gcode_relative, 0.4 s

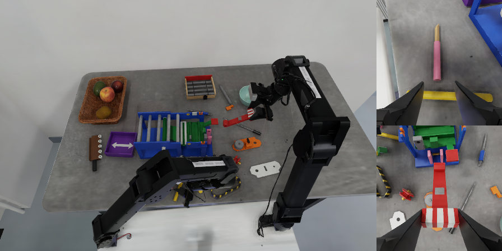R 358 -252 197, 1 44 -90, 99 -13 -5, 48. L 158 50 46, 24 67 -70, 94 -34 -1, 40. Camera -134 23 865, 57 -4 -82, -8 -100 -1

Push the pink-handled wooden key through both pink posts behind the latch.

T1 G91 G1 X-0.9 Y1.1 Z-52.8 A1.2 B-0.8 C1.8 S2.7
T2 G91 G1 X0.0 Y0.0 Z0.0 A0.0 B0.0 C0.0 S40.3
